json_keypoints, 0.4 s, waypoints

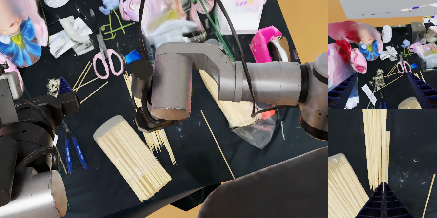R 315 8 43, -1 12 -99, 3 -99 -12, 3. L 437 216 244, 80 -13 -58, -15 -99 3, 103. Camera 155 60 1009, 20 -7 -98, -35 -94 0
{"right": {"points": [315.9, -7.3, 161.8, 314.6, 19.3, 44.2, 315.2, -4.0, 41.3]}, "left": {"points": [340.7, 232.1, 313.8, 427.9, 154.9, 245.5, 445.8, 277.0, 242.0]}}

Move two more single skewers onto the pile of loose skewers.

{"right": {"points": [325.5, 5.2, 157.1, 324.7, 30.9, 39.4, 325.2, 11.1, 36.8]}}
